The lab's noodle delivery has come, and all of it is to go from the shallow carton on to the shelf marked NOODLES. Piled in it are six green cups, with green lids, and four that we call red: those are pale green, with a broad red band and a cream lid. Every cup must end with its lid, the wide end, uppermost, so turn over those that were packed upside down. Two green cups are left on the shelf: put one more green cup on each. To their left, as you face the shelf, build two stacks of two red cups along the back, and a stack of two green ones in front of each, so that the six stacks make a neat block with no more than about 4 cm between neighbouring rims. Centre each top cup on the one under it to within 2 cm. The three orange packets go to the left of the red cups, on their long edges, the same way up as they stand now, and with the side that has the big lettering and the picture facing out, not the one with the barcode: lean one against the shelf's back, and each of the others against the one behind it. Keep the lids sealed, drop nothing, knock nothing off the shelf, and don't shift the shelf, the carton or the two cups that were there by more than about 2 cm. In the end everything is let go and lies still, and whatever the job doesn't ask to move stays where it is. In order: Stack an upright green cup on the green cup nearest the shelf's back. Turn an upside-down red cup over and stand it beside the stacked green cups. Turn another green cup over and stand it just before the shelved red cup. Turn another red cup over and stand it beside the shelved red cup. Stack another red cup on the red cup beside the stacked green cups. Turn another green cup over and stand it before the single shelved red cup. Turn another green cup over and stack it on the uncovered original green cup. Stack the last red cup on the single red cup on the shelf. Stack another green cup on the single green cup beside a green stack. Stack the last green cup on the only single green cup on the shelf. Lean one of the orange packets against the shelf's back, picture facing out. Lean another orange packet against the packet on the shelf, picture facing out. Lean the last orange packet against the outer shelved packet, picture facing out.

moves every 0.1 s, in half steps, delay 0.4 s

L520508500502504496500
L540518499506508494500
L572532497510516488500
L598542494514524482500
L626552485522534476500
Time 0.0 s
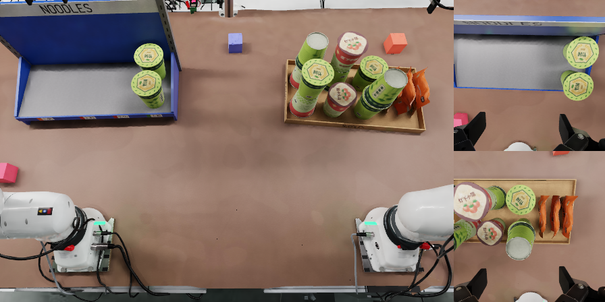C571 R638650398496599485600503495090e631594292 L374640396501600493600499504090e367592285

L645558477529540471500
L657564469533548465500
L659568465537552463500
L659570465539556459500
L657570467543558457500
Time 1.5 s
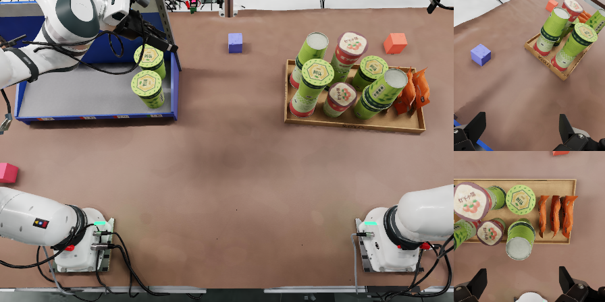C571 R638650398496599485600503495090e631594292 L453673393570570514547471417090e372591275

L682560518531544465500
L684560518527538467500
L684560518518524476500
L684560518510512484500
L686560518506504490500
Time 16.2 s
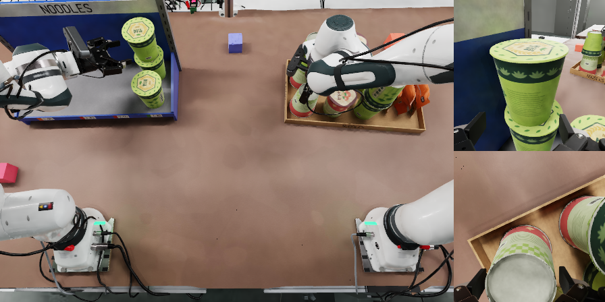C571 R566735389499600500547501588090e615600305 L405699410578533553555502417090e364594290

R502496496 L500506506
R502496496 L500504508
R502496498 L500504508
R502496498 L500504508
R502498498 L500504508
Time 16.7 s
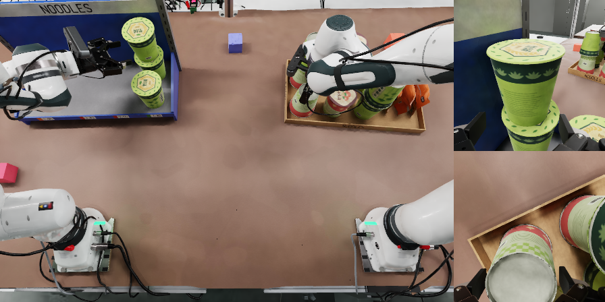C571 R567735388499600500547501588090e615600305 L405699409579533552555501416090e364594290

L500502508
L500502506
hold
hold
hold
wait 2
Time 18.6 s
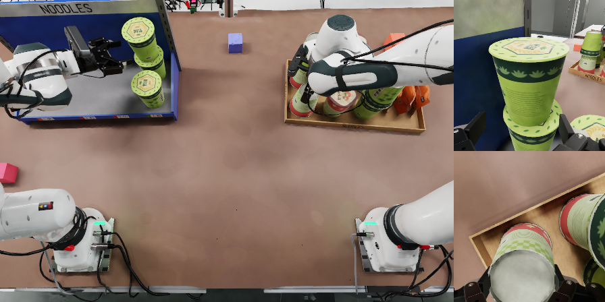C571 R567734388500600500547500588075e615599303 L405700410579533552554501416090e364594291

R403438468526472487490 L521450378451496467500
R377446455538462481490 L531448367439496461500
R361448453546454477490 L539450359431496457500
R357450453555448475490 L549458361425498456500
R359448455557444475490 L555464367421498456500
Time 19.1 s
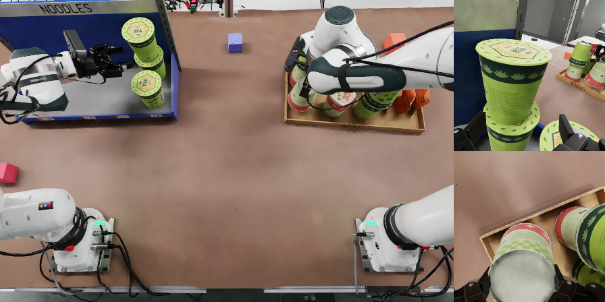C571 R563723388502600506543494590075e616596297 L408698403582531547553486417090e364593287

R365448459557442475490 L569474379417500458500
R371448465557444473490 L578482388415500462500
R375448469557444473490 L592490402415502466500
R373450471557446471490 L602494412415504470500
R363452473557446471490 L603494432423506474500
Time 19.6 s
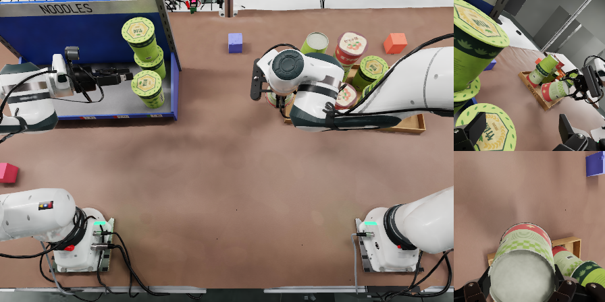C571 R538713380511591539510460591075e611595289 L416691381591526534542438434090e367590272

R355458473557446471490 L603492452428504477500
R344464475555448473490 L602490482434500481500
R342468475553450475490 L604494504438498481500
R350474479544458477490 L600496520446498483500
R362476481538464481490 L595500530452500485500
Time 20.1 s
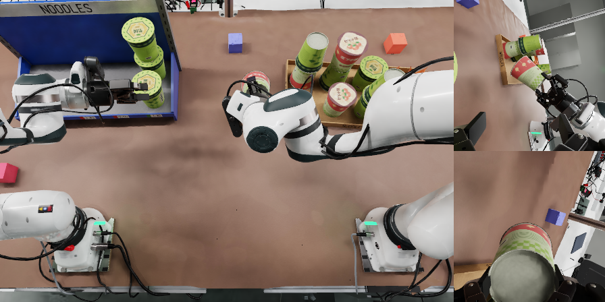C571 R513701371501563577463428559075e606596285 L435689361597520515522404482090e369589268

R380482488530472485490 L585506534462498489500
R394484490524478485490 L579506534468496491500
R410488494520484486490 L569508529480494494500
R422488496516488488490 L563506525488494496500
R442496503510494492490 L544504521494492498500
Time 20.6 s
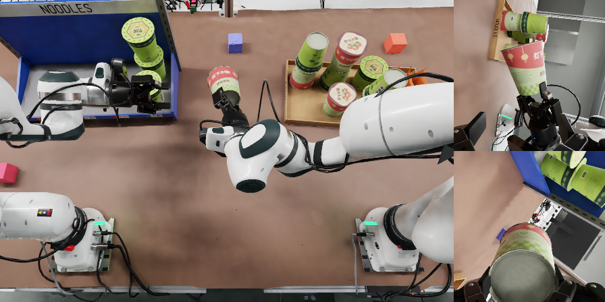C571 R489693363480536591439423517075e597599287 L451688357599515504514402517090e371590272

R460504507506498494490 L530502521496492498500
R472508511 L518502520496490498500
R478508512 L512500522498490498500
R480508512 L512500520498490498500
R480508512 L512502520498490500500
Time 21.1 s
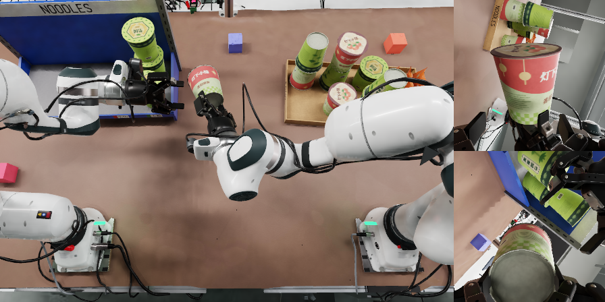C571 R477689360471527592434425501075e592602288 L461689358599513501512404526090e372591280

R482510510 L512502516498494500500
R486510508 L508502510
R492508504 L504500506
L500500506
R502496498
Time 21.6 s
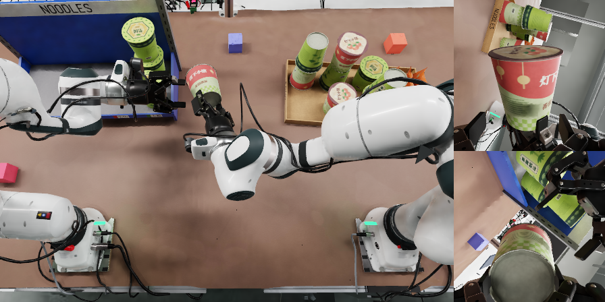C571 R476689361471526592433426500075e591603289 L462689360599512503511404527090e372591280

R504492498
R506492498
R506494498
R506494498
R506494498
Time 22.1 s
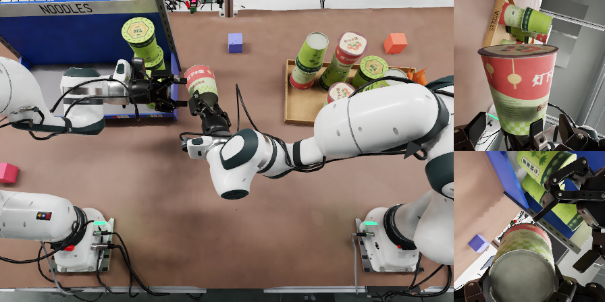C571 R473691362472527592432426501075e589605291 L463689361599512504511405528090e373591281

R506494498
R506494498
R506494498
R506494498 L514504500498502498500
R506496498 L532508503496506498500
R506498498 L546512503496508496500
R506502498 L556514505496510496500
R506502500 L550514505496510496500
L546512505496508496500
L538510503498506496500
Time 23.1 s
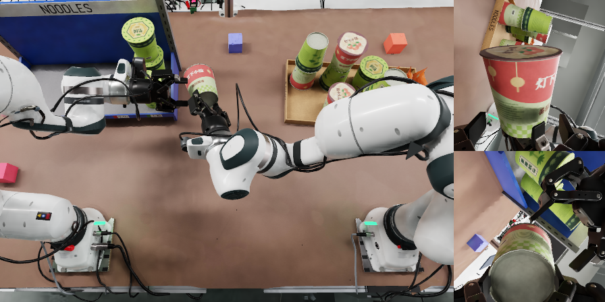C571 R473690362472526592433426501075e589605291 L465689361599512504510405528090e373592282

L534508499498506496500
L528504497500506498500
L526504497
L526504495500504498500
L526506495498504498500
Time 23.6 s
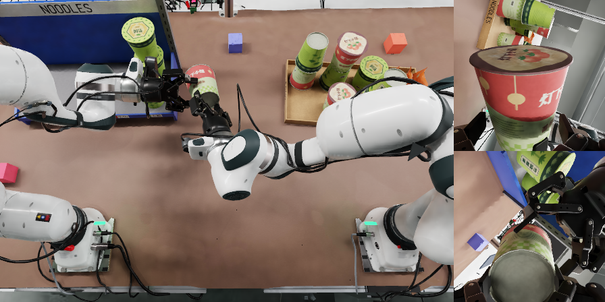C571 R474690361472526592432426500075e589604290 L472691362600510499510405530090e374594289

L522508494
L518506496
L514504498
L512502498
L510502498
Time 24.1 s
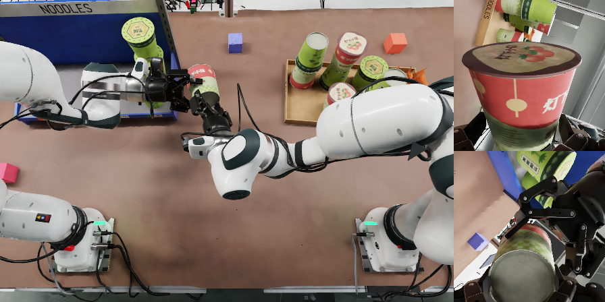C571 R474690362472526593432426500075e589604290 L475691362600509496510405530090e375595292

L508502498
L504502500
L502502500
hold
hold
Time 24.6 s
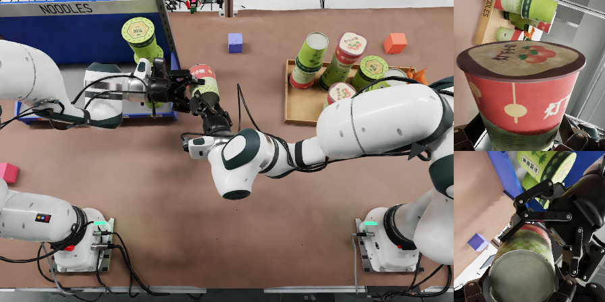C571 R474690361472526592432426501075e589604290 L477692361600508496509405531090e376595293

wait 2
L498500500502500500460
L498500500502500500460
L498500500502500500460
R496496500 L498502496502502500460
R496496500 L498502496502502500460
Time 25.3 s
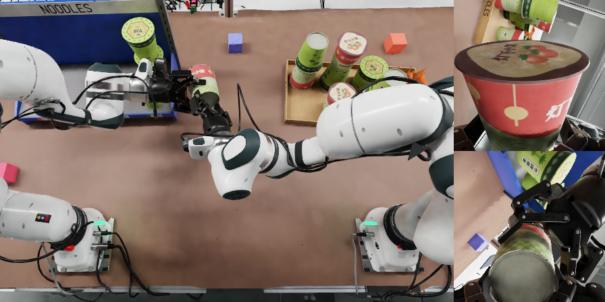C571 R474690361472526592432426501075e589604290 L477692361600508495509405531089e376595293

R496496500 L498502496502502500460
R496496500500500500516
R496496498500500500516
R496496498500500500516
R498498498500500500512
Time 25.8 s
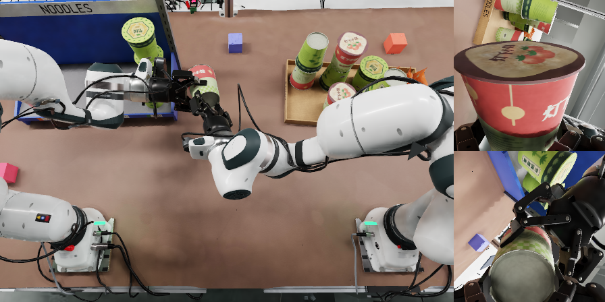C571 R475690362472527592432426501075e590604290 L477692362600508496509405531081e376595293

R506500476 L492502514
R513496456 L485506528
R529490443498502498500 L471500541502500500490
R543482435 L459494549506500500490
R569486461494512502500 L441474537514500500490
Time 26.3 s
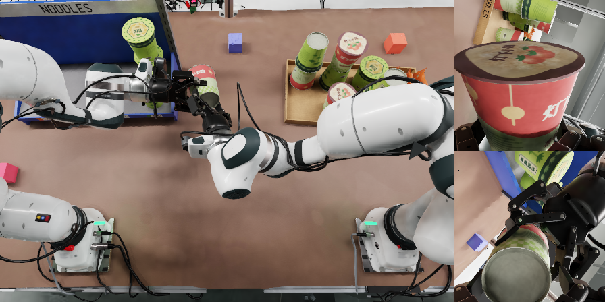C571 R474689362472526592433426501090e590604290 L477692362600508496509405530081e376595294

R588494494490518506500 L430452521520500498490
R613502536482532514500 L406422500532498501490
R629508567474542519500 L386396482542496503490
R644512591461554529500 L362386475552492507490
R650512601455562535500 L347384471556490509490
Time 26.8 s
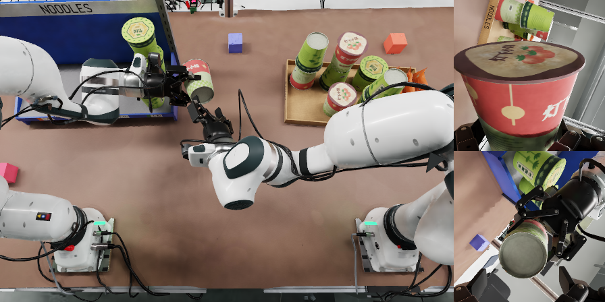C571 R475686354471527592434425502090e592602287 L473693367600509498510404528081e374596295

R650512601451568539500 L334402483564490513490
R644510595451570543500 L330420496568488513490
R632510587451570543500 L330444518572490515490
R622512585451570545500 L331464537572490517490
R616514582449570543500 L343490551570492519490
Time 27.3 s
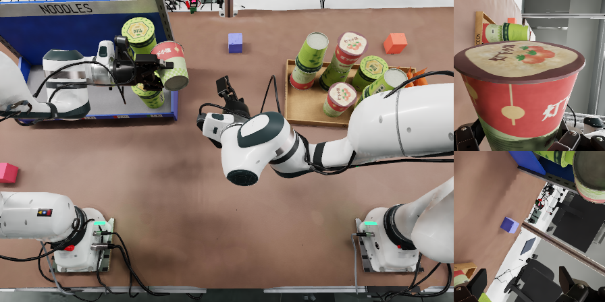C571 R499684368495543590453419536090e601597284 L451678372599511505511401498081e370591280

R612514584449570541500 L355508559568494521490
R610514586447568541500 L373534569568498523490
R610514586447568541500 L384558580565500527490
R612516588447568541500 L400596590563500529490
R614518590447568539500 L412622596563500533490
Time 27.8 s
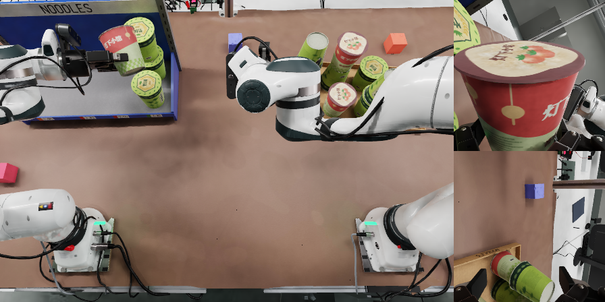C571 R524684385517571569503430571090e609595285 L418672379596517521525414456081e366590269

R610524592447566537500 L428642597561502535490
R606528598447562537500 L440648597559500533490
R590534594453554533500 L450642597553500529490
R578536588457544529500 L456634593549498527490
R559546571464534521500 L462614585540498523490
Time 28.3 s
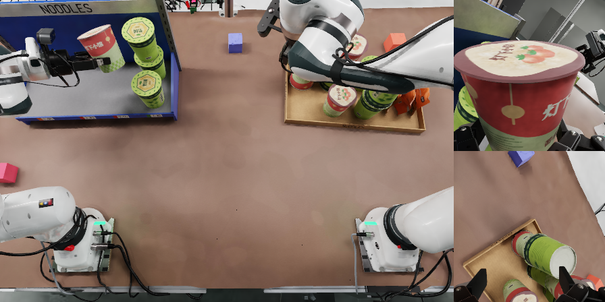C571 R545681400517591539550458576090e613595289 L399684391592523532539444427081e362591279

R543552557470526517500 L468596577532498519490
R521564538476516512500 L479576568526498515490
R506572524482508510500 L485562560520496510490
R496562510486504506500 L493550550516496508490
R492548504488500504500 L501542542512496506490
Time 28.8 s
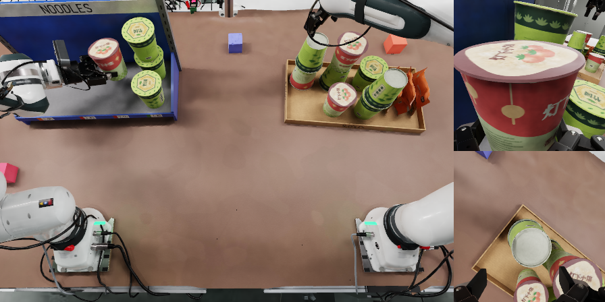C571 R567681415505599511581489558090e616599302 L390713404587531539546482413081e356600303

R492534504490500504500 L505532534506496502490
R492528504492500504500 L505526530
R492528504492500504500 L505520528
R494530502492500504500 L503516526
R496528504492498502500 L504508524
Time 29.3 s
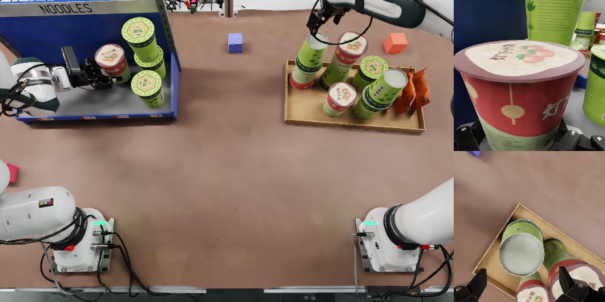C571 R571687420501600504585497552090e616602309 L387728412585532542546497411081e353609316

R498520504494498502500 L502500520
R500510504 L500496518
L500496516
R502494498 L500496516
R502492494 L500496516
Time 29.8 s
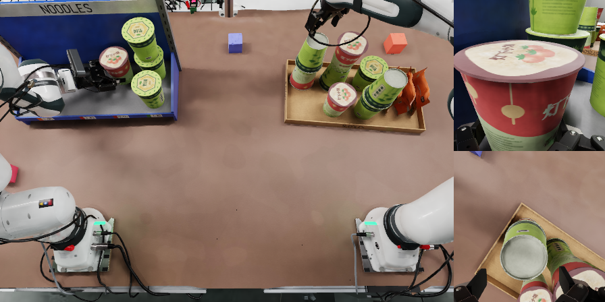C571 R570690420500600502585499552090e616603311 L388733413585532542545498411081e352612319

R502494494 L500496512
R502496494 L500498508
R502498494 L498498504
R502498494 L496498502
R502498494 L496498500
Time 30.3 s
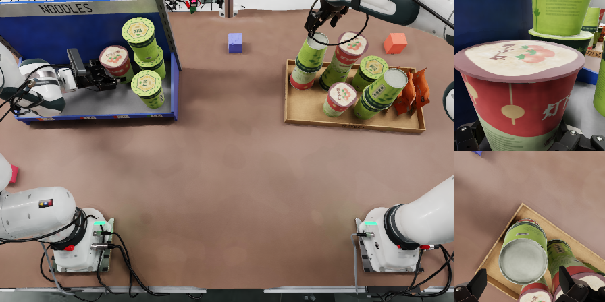C571 R569691421499600500585501552090e615605313 L388733415584532544547498412081e353613320

R502498494
R502498494
R502498494
R502498494
R502498494
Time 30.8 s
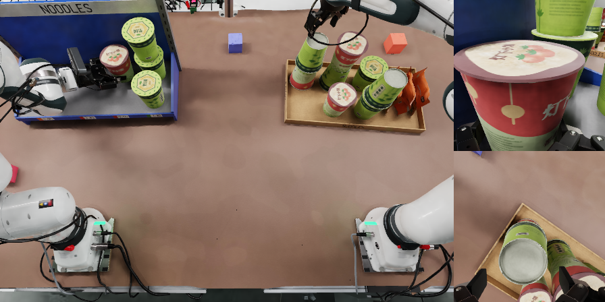C571 R569691421499600500585501552090e615605313 L388733416584532545548498412081e353613320

R502500494
R500500496
hold
hold
hold
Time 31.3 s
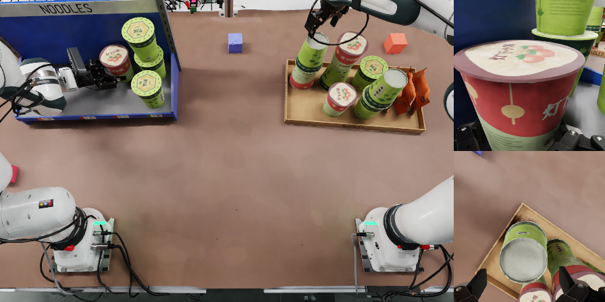C571 R569690421499600500585500552090e615604312 L388733416584532545548498412081e353613320

hold
R498518504 L500498498500500500514
R498536504 L500498498500500500509
R496552506 L500498498500500500509
R496562508 L500498498500500500507
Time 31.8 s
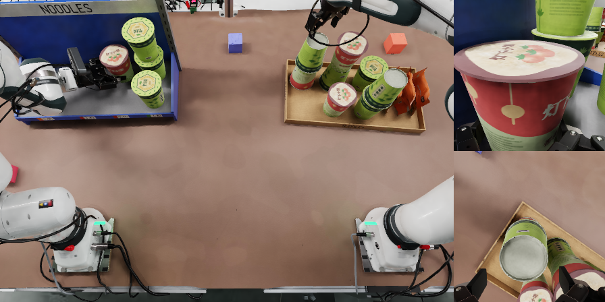C571 R570690420500600500585500552090e615604312 L388733416584532544547498412081e353613320

R496562510 L492500490498498500500
R496560514 L484500482498496500500
R496554516 L471500473496492502500
R496550518 L459496465496490502500
R496538520 L453486463496488502500
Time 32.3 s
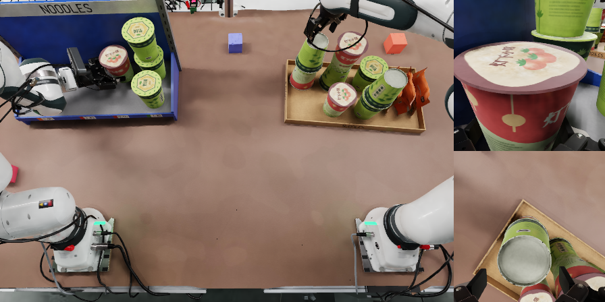C571 R570695419500600500585501553090e615604312 L388733416584532544547498412089e353613320

R496526520 L453476463498488502500
R498518520 L459470467500490500500
R498514520 L469472471500492500500
R498514520 L475474473500492500500
R498514520 L481480476
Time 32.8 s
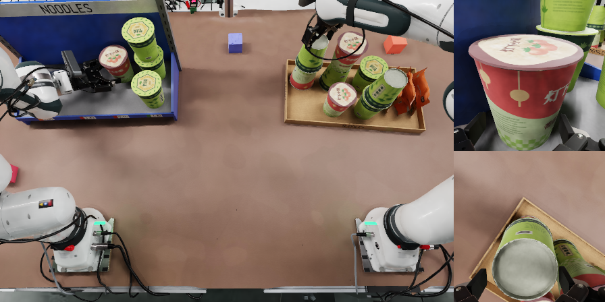C571 R570703418499600499585501553090e615605313 L383734414582533547550497414090e352612319

R498512518 L482482478
R498510516 L484482480500494500500
R498504514 L482482480
R498498512 L482482478
R500496508 L486484480
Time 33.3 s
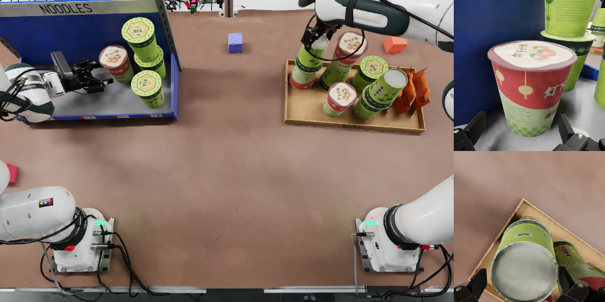C571 R570704419499600500585501553090e615605313 L377730411579533551554498416090e351608314

R502496502 L492488482
R502496498 L496490482
R504498496 L498494482
R504498494 L498494484
R504500494 L498494484
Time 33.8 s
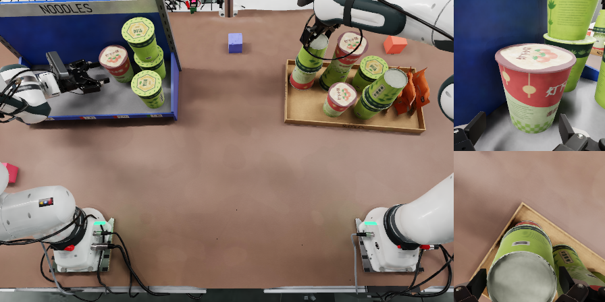C571 R569705421498600500585501553090e615606315 L374728410578533553556498417090e351607312

R504500496 L500494486
L500494488
L502496492
L504498496
L504502498
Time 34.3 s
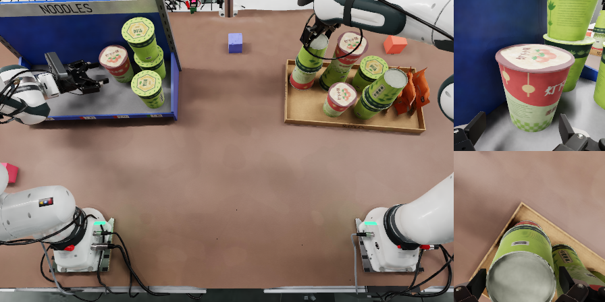C571 R569705421499600500585501552090e615606315 L373728409578533553557498418090e351606312

L502504500
L500506500
L500506500
L498506500
L498506500
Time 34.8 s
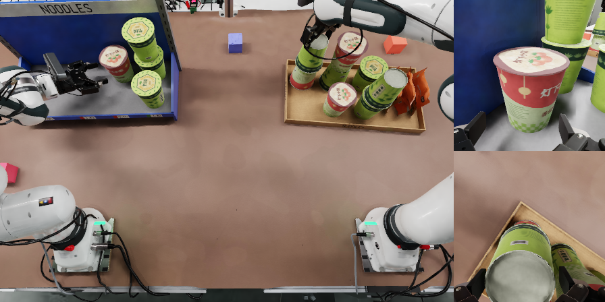C571 R569705421499600500585500552090e615606315 L373726408578533554557498418090e351605310

L498506500
L498504502
L500504502
L500504504
R500498498500500498460 L500504504
R500498498500500498460 L500502504
R500498498500500500460 L500502504
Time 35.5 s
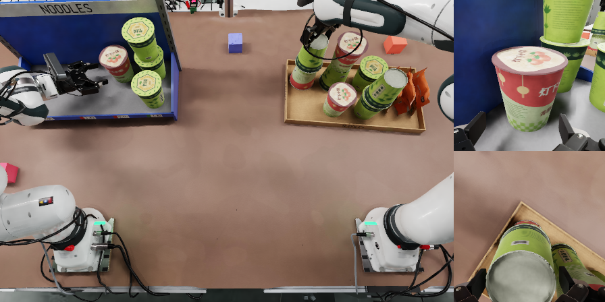C571 R569705421499600500585500552090e615606315 L373727407578533553557498418090e351605310

R500498498500500500460 L500502504
R500484500500500500460 L500484504496498500500
R500470500500500500460 L502468502492496498500
R498448498 L504444500486496496500
R494430498 L508422496482494494500
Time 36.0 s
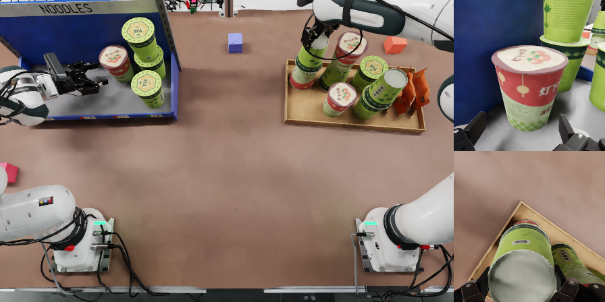C571 R569705421500600500585500552078e614606315 L373727408578533553557498418090e351605310

R480422492506494498490 L514396492472492491500
R464422485512488498490 L522380486466490489500
R435432471522476492490 L536374477460490487500
R413442458528466489490 L549374467458488485500
R385450444540452485490 L559388459456488485500
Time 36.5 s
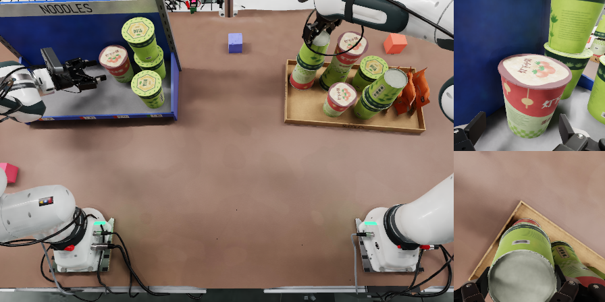C571 R569700421501600500585499553078e614606314 L373721409578535552558489419090e352603306

R369452433548444481490 L567400453454486483500
R368456425554436479490 L577416450452486483500
R372460423556432479490 L585426448450486481500
R380466425556430479490 L597438444446486481500
R387474432556430479490 L607446442444484479500
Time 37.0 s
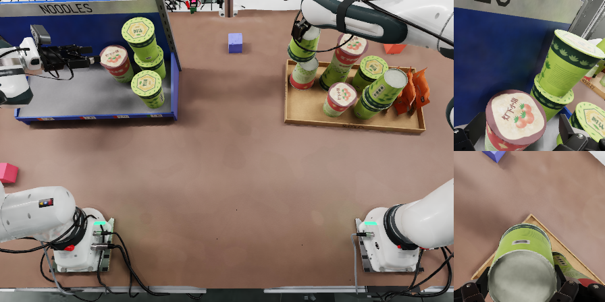C571 R555688417506598517573484566078e612601306 L379700408579541546561462430090e358595291

R389480434556430477490 L619460436440484479500
R387484436556430477490 L627470433436482477500
R383488434554430477490 L633482431433482475500
R379490431552430477490 L635490431433482475500
R375494431552430477490 L635496433435482475500
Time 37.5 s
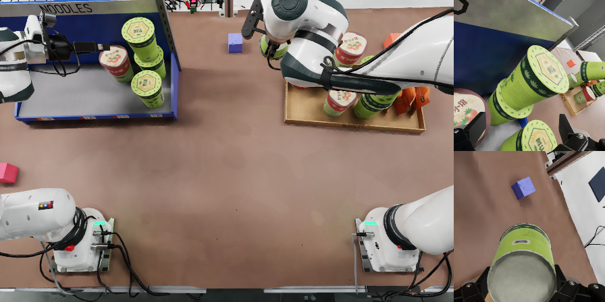C571 R530681407506585552539450577078e610597293 L394687403580545539559436451090e364591279

R371498431552430477490 L635496435437482475500
R365510431550432477490 L635494441441480475500
R361526433546436477490 L633492443445480473500
R369542439538444479490 L623490449452480477500
R379554449532452483490 L611492452458482479500
